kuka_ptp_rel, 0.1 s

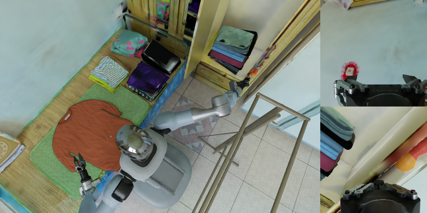R joints 1 -52 -105 80 95 21 29, -339 -944 338, -22 -95 -23, -72 0 70, 0. L joints 46 -11 39 -106 33 4 -70, 414 232 305, 75 -54 38, 31 -22 -93, 102. Camera -170 87 1613, 21 -32 -92, -84 -54 0

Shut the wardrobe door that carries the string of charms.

R: PTP_REL {A1 0.06, A2 0.76, A3 0.73, A4 -0.12, A5 0.08, A6 -0.08, A7 0.32}
L: GRIP(103.4)
